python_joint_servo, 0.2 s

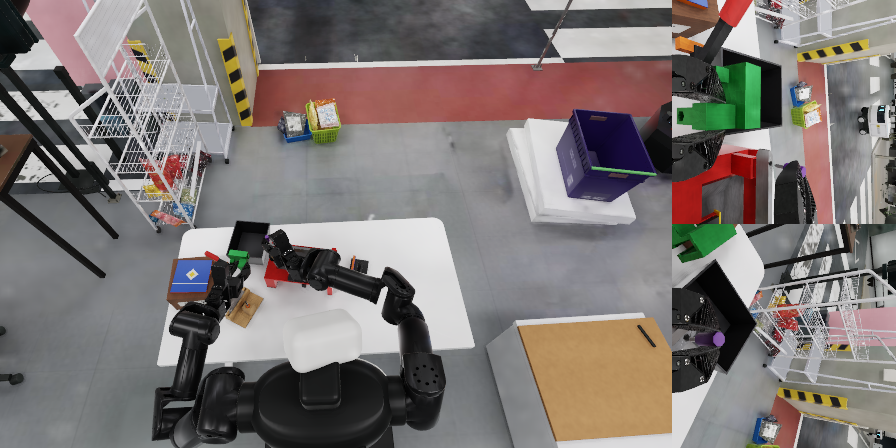R joints -67 -6 79 -77 -75 21 -34, 617 206 220, 75 51 -42, 56 -83 0, 14. L joints 5 34 11 -128 45 56 8, 528 299 187, 87 -16 -47, -19 -98 0, 26. Camera -113 -26 1424, 55 -2 -84, -4 -100 0
right.servo_j([-1.168, -0.112, 1.370, -1.339, -1.301, 0.358, -0.602])
right.gripper.move(0.014)
left.servo_j([0.089, 0.594, 0.198, -2.238, 0.785, 0.973, 0.133])
left.gripper.move(0.026)

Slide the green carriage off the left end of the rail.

right.servo_j([-1.167, -0.110, 1.371, -1.339, -1.300, 0.358, -0.600])
right.gripper.move(0.000)
left.servo_j([0.090, 0.594, 0.202, -2.242, 0.785, 0.969, 0.132])
left.gripper.move(0.015)
